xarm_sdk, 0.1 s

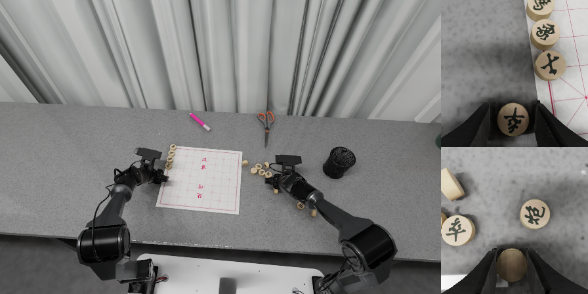R 347 -165 18, 47 0 -88, 0 -100 -1, 25. L 349 320 18, 52 -9 -85, -18 -98 0, 36. Camera -116 43 905, 56 3 -82, 6 -100 0
right.set_servo_cartesian([347.1, -165.2, 18.3, -179.6, -28.0, -0.3])
right.set_gripper_position(210)
left.set_servo_cartesian([348.7, 319.6, 18.0, -179.7, -31.9, -10.4])
left.set_gripper_position(309)

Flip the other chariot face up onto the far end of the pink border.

right.set_servo_cartesian([347.1, -164.3, 20.8, -180.2, -28.0, 0.0])
right.set_gripper_position(150)
left.set_servo_cartesian([348.6, 319.4, 21.5, -179.7, -31.9, -10.4])
left.set_gripper_position(310)
